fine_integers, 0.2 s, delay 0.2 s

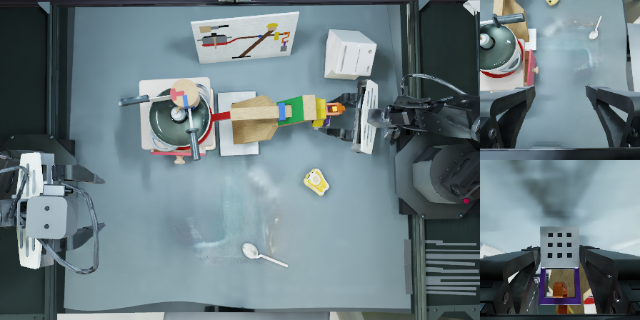R 129 -200 51, 8 69 -72, -99 15 3, 41. L -39 220 285, -1 -58 -82, -100 0 1, 61. Camera 0 2 848, 5 -1 -100, -1 -100 1
12877,-20014,5102,-16214,18994,6823,4097,-3935,21978,28483,18683,-18644,5856,6056

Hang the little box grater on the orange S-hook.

13317,-19539,6160,-16155,18757,6718,0,-3959,22003,28464,18682,-18641,5845,6140
